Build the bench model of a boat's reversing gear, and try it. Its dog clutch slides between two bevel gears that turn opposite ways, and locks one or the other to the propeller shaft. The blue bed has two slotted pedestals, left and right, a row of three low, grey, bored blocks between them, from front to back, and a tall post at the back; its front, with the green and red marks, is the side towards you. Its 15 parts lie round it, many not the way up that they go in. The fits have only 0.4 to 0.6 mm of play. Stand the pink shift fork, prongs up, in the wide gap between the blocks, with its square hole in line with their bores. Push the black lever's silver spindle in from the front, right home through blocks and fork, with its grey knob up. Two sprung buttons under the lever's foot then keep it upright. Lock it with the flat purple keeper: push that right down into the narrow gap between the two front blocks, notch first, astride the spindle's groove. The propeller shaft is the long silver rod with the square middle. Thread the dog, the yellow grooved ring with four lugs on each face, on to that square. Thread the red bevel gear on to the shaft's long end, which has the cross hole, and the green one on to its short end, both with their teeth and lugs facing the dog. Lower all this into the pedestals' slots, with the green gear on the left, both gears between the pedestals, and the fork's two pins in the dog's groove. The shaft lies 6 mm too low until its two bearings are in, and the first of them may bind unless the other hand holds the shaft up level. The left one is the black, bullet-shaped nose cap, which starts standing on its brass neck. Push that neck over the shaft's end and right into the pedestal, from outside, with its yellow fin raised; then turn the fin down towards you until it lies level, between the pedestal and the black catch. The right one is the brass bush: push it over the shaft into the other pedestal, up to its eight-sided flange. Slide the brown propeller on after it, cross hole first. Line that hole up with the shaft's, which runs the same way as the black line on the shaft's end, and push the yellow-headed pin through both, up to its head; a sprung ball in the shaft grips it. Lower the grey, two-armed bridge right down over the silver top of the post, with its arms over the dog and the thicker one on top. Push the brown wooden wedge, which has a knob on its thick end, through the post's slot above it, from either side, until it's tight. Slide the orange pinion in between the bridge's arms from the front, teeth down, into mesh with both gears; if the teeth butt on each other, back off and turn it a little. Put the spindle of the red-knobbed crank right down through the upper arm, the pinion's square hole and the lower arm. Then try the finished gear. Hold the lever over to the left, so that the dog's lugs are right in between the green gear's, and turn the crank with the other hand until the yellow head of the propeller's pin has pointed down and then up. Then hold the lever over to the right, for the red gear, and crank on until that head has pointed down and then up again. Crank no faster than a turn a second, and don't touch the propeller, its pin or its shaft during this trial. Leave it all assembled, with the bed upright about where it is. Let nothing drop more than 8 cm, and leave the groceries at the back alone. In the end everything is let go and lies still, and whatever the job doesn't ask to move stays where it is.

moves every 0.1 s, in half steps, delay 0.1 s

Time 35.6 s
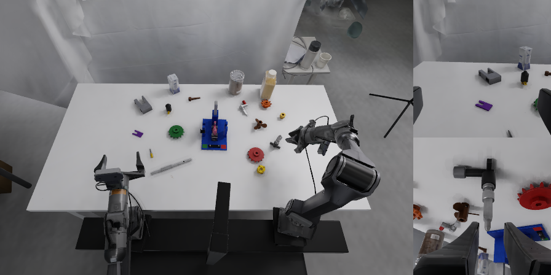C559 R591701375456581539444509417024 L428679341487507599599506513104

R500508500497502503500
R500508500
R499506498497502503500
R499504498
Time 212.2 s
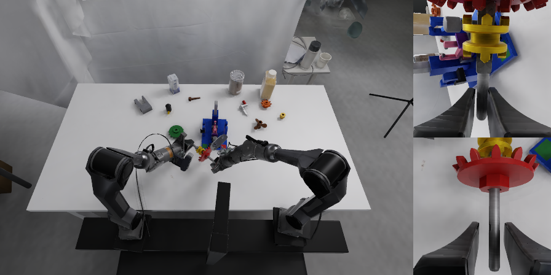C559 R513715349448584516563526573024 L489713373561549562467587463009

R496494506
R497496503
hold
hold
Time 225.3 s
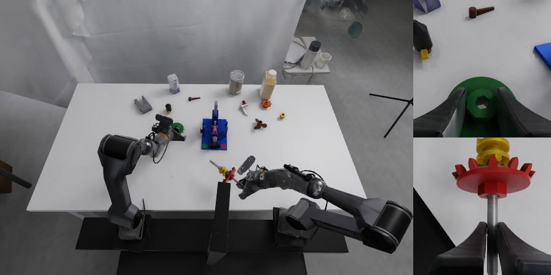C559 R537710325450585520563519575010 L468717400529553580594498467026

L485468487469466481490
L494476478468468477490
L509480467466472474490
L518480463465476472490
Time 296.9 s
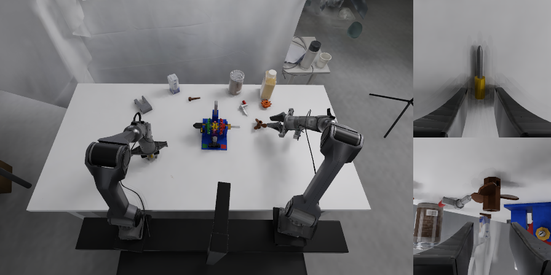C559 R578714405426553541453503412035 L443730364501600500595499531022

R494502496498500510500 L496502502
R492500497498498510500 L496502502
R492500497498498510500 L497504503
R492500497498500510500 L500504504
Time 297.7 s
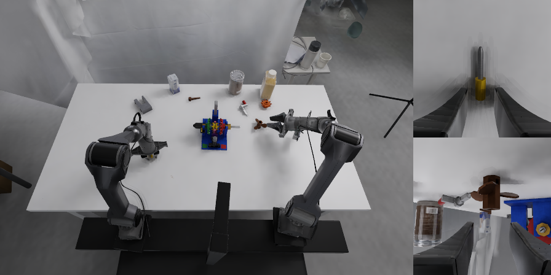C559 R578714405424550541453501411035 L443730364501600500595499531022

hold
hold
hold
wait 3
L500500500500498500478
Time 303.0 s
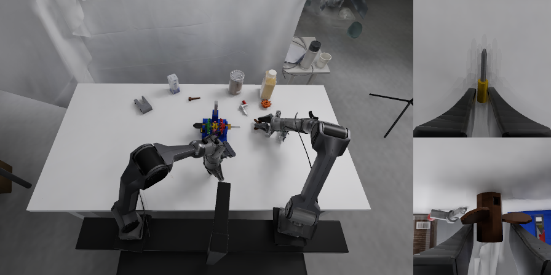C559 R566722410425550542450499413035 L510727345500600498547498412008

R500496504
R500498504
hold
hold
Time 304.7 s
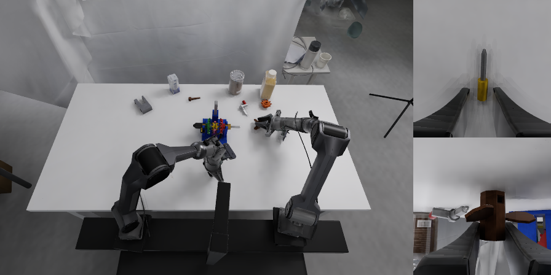C559 R566722411425550543451500413023 L510730345499600499545499411019

R498480496 L500488500
R495462494500496500490 L503464503501498497500
R493450494505492497490 L501438511504494498500
R491442495508490494490 L498418519505490496500
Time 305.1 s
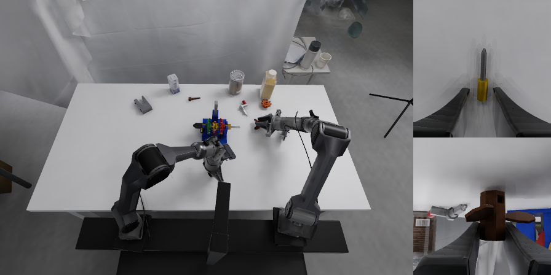C559 R566719410424551541453500412023 L510728345499600499545499411019

R490458498518486487490 L490414540509482496500
R490474498526480484490 L484420556511474495500
R493486499522484485490 L485442549509478496500
R496490500522482485490 L481450555512476497500
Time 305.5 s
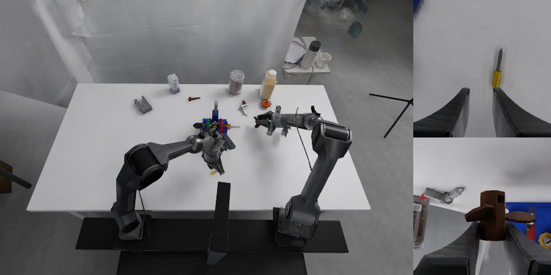C559 R565715409424552539460510409023 L509718351502600503553501415019

R494490501524480485490 L477450564514472496500
R496490500522482485490 L478454558514472496500
R493490499524480485490 L472452564515470495500
R490490498526478484490 L468452570516468497500
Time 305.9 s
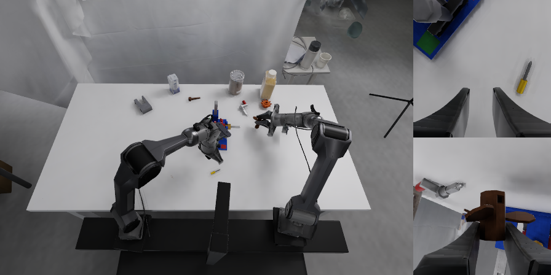C559 R564716408424554537471523407023 L506713360502600509564505423019

R492490497525482486490 L473458561514472496500
R492488497525480486490 L468458563514470496500
R492488497526478484490 L462460566514468496500
R492488497522480485490 L466464560514470498500
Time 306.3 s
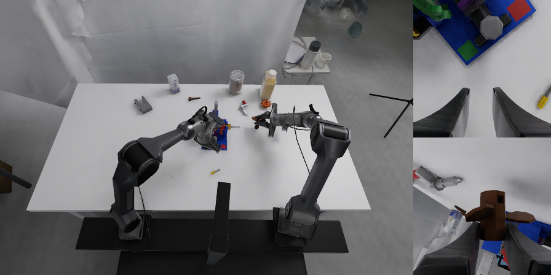C559 R563716407424555534486537408023 L501708371502599517576509436019

R492486497526478484490 L462468561514468498500
R493486499527478483490 L458470566514466498500
R494486501525480486490 L461474560512470497500
R494486501526480486490 L454478563513470499540
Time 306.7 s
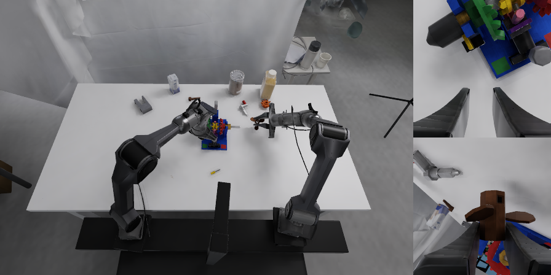C559 R561717406424557531500548412023 L495704381500597524586512451019

R494486501528478485490 L451480565514466498540
R493486499525480486490 L454482559513470499532
R494486501526478486490 L452484562514468498513
R496486500527476483490 L450484567516468497500
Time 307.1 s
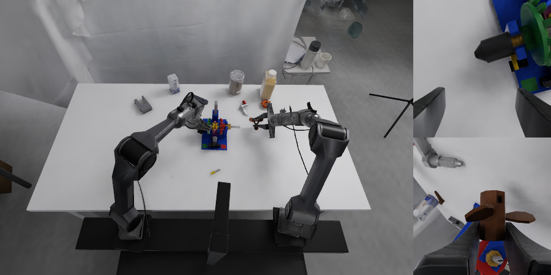C559 R560717405424559529514557419023 L487703389495596529593515466066

R496486500525478486490 L456486562514470496500
R496486500525478486490 L451488565515470495500
R493486499526478486490 L447490566515468495500
R493486499525478486490 L450490563516470497500
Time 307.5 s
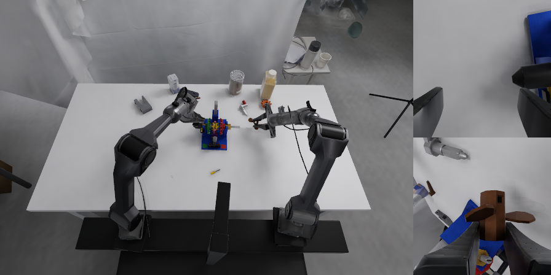C559 R560717404425561526528565429023 L478703398491594533597515483066

R493486499526478486490 L445492563516470497500
R496486500526476486490 L442494564518468496500
R496486502525478488490 L444494559515470495500
R496486502527478487490 L439496559515470495500
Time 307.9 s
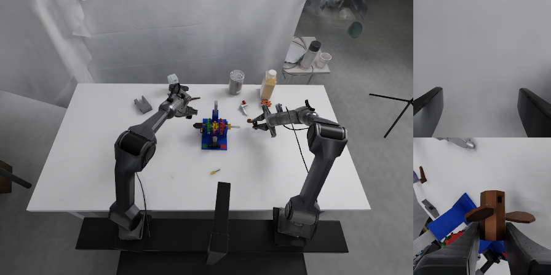C559 R559717403426563524541570442023 L469705407486592537599515500066

R496488500525478488490 L439498559515470495500
R495488498525478486490 L440498556515472495500
R496486502518486492490 L459496541514480496500
R497484503516488492490 L465494534512482497500
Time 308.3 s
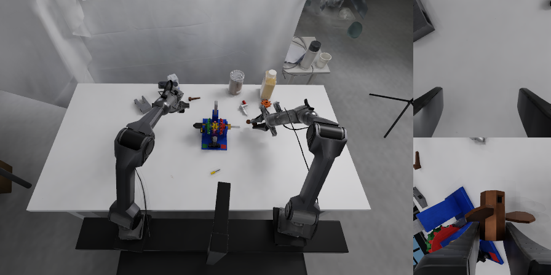C559 R558718402426564522550573453023 L461707414482590539598514514066

R500484504516490492490 L469494532512484497500
R499486503516488492490 L468494530510484498500
R497486503515490493490 L471494529510486498500
R498486505513492494490 L476492524510490498500
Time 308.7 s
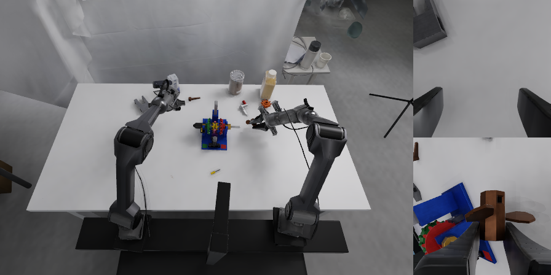C559 R558718402427565520555574461023 L456708417479589540597512523066

R498486505511494495490 L480490523508492498500
R500486504511494495490 L481490522508492498500
R500486504511496495490 L483490521508492498500
R501486506511496495490 L482490519508492498500
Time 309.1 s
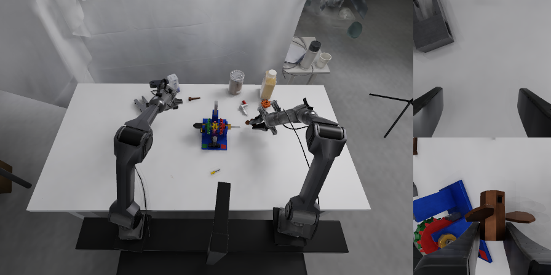C559 R558718401427566520558574465023 L453709419478589541596511527066

R501486506510496498490 L484488518508492498500
R501486506507498497490 L490488516508494498500
R501486506507498497490 L493486514506496499500
R501488506505500497490 L497486512506498499500
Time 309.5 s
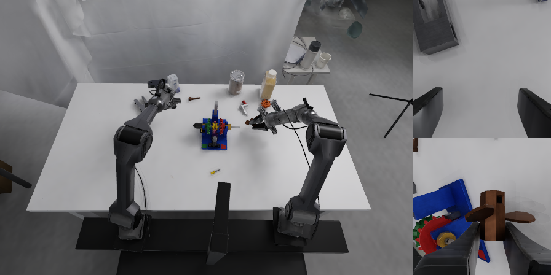C559 R558717401427566520559574468023 L451709420477588541595511530066

R501490506 L496486511506498499500
R500492504 L496486511
R500496504 L496486511
L497488508
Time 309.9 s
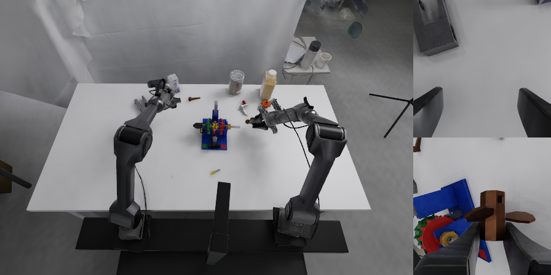C559 R557716402428566520560574470023 L451709420477588542595510530066

L499490507
L500494504
L501496502
hold
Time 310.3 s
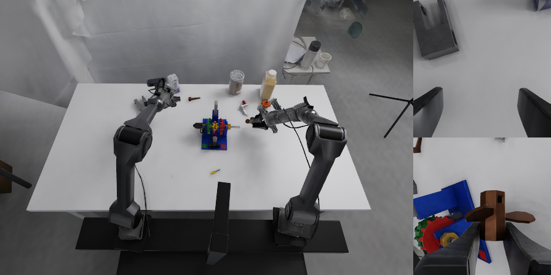C559 R558716402428566521560574470023 L450708421477587543595510531066

hold
R499500498507492497490 L475508512502490499500
R498500496515484493490 L447516524505480497500
R498502496518478492490 L432522534509474496500
R497502495519476489490 L425528533509472496500
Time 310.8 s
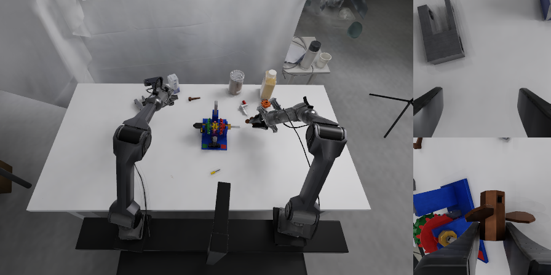C559 R557716402428567520563574479023 L444709425474586544592507539066

R497502495521474488490 L425532533509472496500
R497504493519476489490 L429530528508472494500
R496502491523472487490 L438528524508476494500
R498502492523470487490 L447524520506480495500
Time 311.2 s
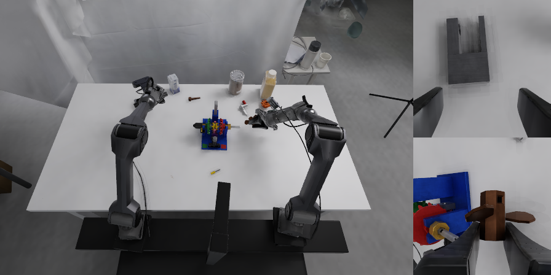C559 R557716401429568518569572494023 L433713429470585544585503552066

R499502494517476490490 L466516513505488497500
R499502494519474489490 L485510507502494499500
R498502490523470487490 L496506502
R497502488526464486490 L503506501
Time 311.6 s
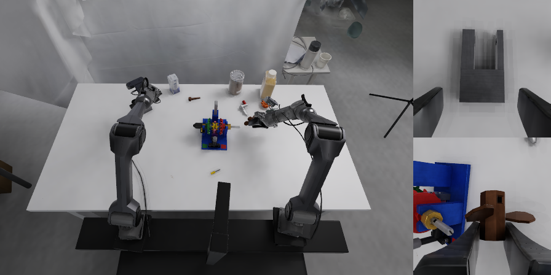C559 R557717400431571516573567516023 L427715431468584544581500559066

R498502490526462486490 L502506499
R498504492526462486490 L502506499
R498504490526462486490 L502506499
R498504490526460486490 L502504499
